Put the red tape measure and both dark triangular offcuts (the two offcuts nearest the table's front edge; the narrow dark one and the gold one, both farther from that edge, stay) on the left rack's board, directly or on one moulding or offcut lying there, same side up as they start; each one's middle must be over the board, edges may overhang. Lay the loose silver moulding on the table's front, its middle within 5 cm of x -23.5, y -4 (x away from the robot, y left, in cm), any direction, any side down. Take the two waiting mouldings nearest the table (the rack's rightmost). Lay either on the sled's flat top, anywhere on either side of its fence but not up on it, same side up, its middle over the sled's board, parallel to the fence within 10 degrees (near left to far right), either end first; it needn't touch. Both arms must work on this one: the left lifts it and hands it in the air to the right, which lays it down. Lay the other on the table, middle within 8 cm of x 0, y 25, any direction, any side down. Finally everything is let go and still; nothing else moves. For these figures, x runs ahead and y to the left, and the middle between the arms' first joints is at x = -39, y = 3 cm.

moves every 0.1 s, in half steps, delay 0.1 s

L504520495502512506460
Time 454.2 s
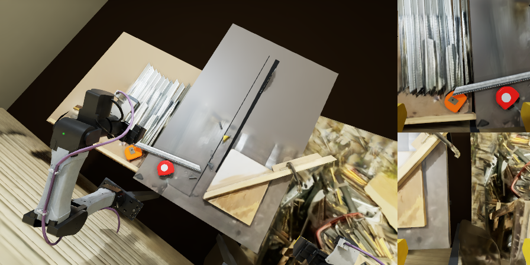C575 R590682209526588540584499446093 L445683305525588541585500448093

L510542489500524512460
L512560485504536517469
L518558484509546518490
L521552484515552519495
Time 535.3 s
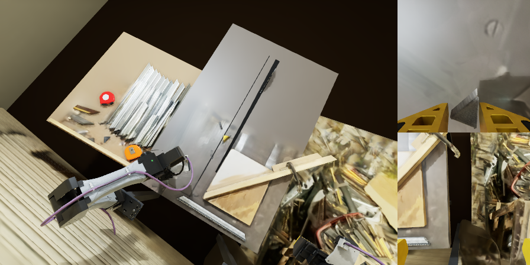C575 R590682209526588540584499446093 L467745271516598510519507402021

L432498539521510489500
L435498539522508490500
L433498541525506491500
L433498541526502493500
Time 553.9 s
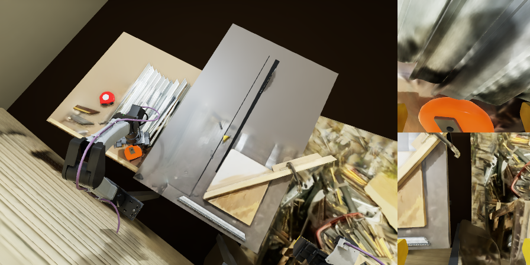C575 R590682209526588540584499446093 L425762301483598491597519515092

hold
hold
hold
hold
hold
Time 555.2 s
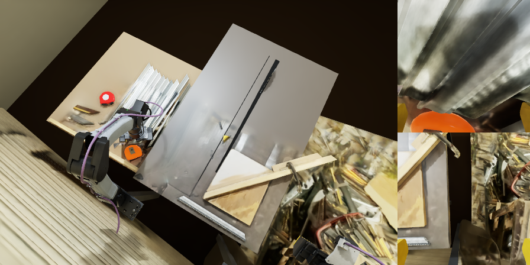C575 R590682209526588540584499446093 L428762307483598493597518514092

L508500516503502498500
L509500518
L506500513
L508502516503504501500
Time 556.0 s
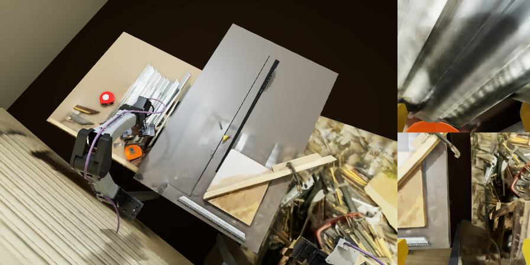C575 R590682209526588540584499446093 L431762312484599495598517513092

L504500509
L502502506
L502502503
L502502503
L502502503
L500502504
L500502504
L500502504
L500500504
L500500504
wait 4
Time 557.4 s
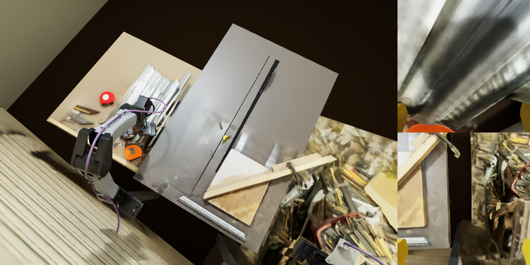C575 R590682209526588540584499446093 L431762313484599496598517513092

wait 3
L497474499508500497500
L497448499518500495500
L505428508527504490500
L511412517535508487500
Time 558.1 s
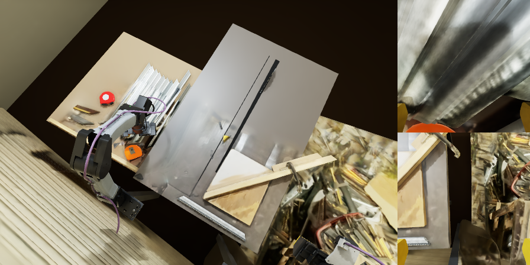C575 R590682209526588540584499446093 L432760314485599500598515513092

L528436539532518484500
L540466551528526484500
L551490560522532483500
L558494572524536482500
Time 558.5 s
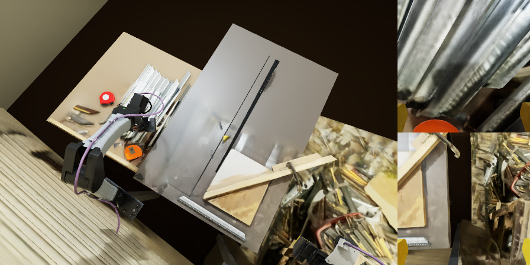C575 R590682209526588540584499446093 L435750320491598516599508508092

L564496585526538481460
L568494592529538482460
L570492593529538482460
L571488595531538482481
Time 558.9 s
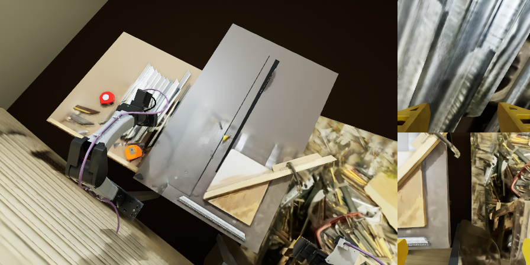C575 R590682209526588540584499446093 L442751330500596526600502492048

L571488595531538482490
L572488594532538484500
L572486594532540484500
L572484594535540484500
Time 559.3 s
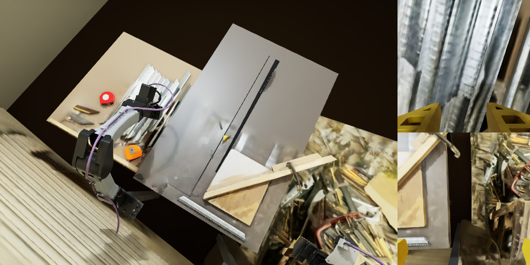C575 R590682209526588540584499446093 L451752342510593536597500475034

L573482595531532485500
L573482595526524485500
L575480594523518488500
L572482589520514487500
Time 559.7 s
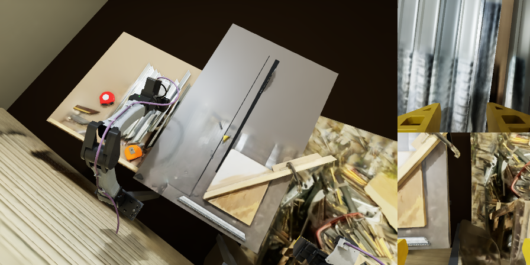C575 R590682209526588540584499446093 L461753357519587545592500462034

L570484586518510488500
L567486585517510486500
L566488584517508486500
L564490580517508486500
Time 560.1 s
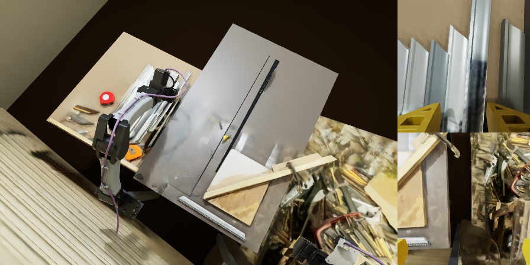C575 R590682209526588540584499446093 L469752368522584550591500459034

L564492580518508488500
L564496578518508488500
L547494555514508489500
L540498548512506490500
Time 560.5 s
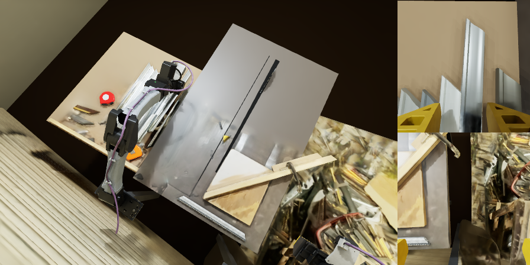C575 R590682209526588540584499446093 L477753380526579556590501457034

L538498547512506490500
L541498552514506489500
L535500539511506491500
L531504530509506492500
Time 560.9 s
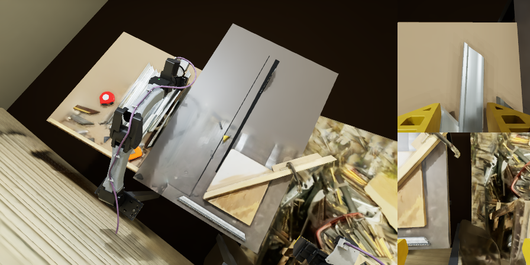C575 R590682209526588540584499446093 L481755386528576559590501456034

L530500528509506492500
L527498528509506492500
L525498524509506492500
L524500523509506492500
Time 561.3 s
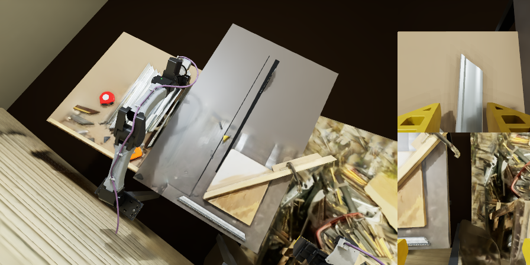C575 R590682209526588540584499446093 L483756390529575560590501456034

L524500523509506492500
L526500526509506492500
L524494523509506492500
L522492516507506493500
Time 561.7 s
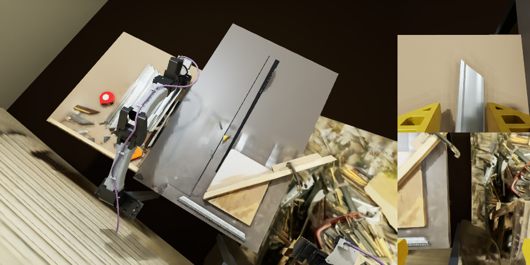C575 R590682209526588540584499446093 L484758392529574561590501456034

L518490510507506493500
L518490510507506493500
L515490509505506492500
L515490509505504492500
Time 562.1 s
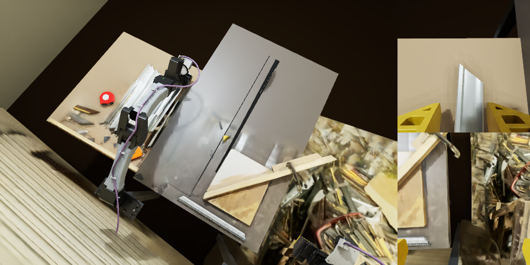C575 R590682209526588540584499446093 L485758392530573561589501455034

L514490510506504494500
L510494508506502494500
L509496506
L505498504
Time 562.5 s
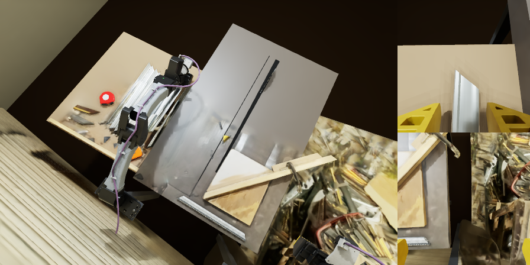C575 R590682209526588540584499446093 L487757393533571562589499454034

hold
L499504498
L498504497
L498504497
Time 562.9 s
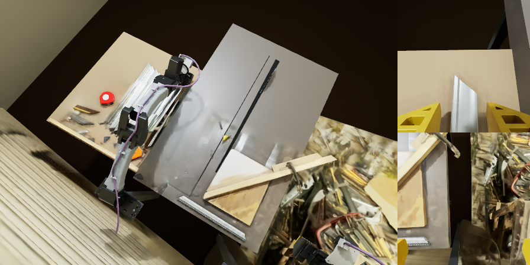C575 R590682209526588540584499446093 L487757394533570563589499454034

L499504498
L498504497
L498504497
L498504497
L498504497
L498504497
L498504497
L499504498
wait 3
L501510502498500501500
L502520503
L502524503497500502500
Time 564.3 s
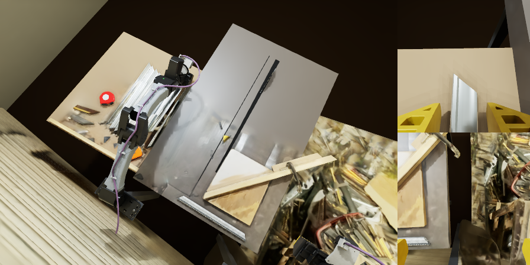C575 R590682209526588540584499446093 L487758393533571562589499454034

L503518505
L503506508
L503498508500500500500
L503502508
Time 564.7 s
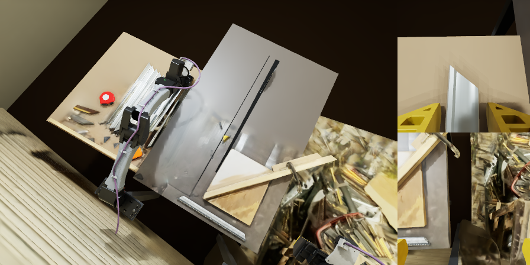C575 R590682209526588540584499446093 L487763393533572561589499453034

L503508508
L502508503
L501508502
L501508502
